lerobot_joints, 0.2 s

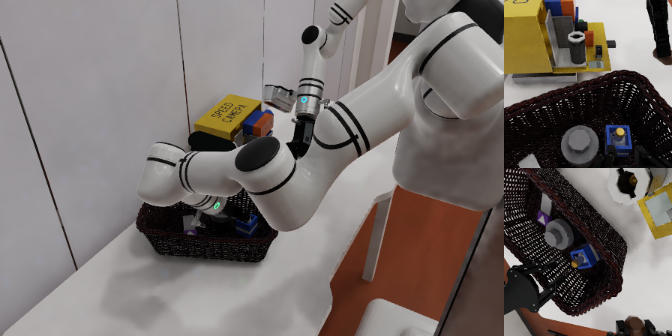R joints 78 86 -7 64 6 43 5, 278 29 128, -21 68 -70, -40 -72 -58, 22. L joints -34 -79 -56 -53 65 -69 98, 344 179 90, 1 -64 -77, -100 -2 0, 26. Camera -50 783 731, 42 -70 -58, -86 -51 0
{"right_j1.pos": 78.3, "right_j2.pos": 85.8, "right_j3.pos": -7.4, "right_j4.pos": 63.8, "right_j5.pos": 6.2, "right_j6.pos": 42.6, "right_j7.pos": 5.0, "right_grip.pos": 35, "left_j1.pos": -34.0, "left_j2.pos": -78.7, "left_j3.pos": -55.7, "left_j4.pos": -52.7, "left_j5.pos": 64.9, "left_j6.pos": -68.8, "left_j7.pos": 98.3, "left_grip.pos": 43}

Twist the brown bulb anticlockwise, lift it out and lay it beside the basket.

{"right_j1.pos": 76.6, "right_j2.pos": 88.2, "right_j3.pos": -8.6, "right_j4.pos": 64.3, "right_j5.pos": 9.0, "right_j6.pos": 40.4, "right_j7.pos": 10.6, "right_grip.pos": 0, "left_j1.pos": -34.0, "left_j2.pos": -78.7, "left_j3.pos": -55.7, "left_j4.pos": -52.7, "left_j5.pos": 64.9, "left_j6.pos": -68.8, "left_j7.pos": 98.3, "left_grip.pos": 40}
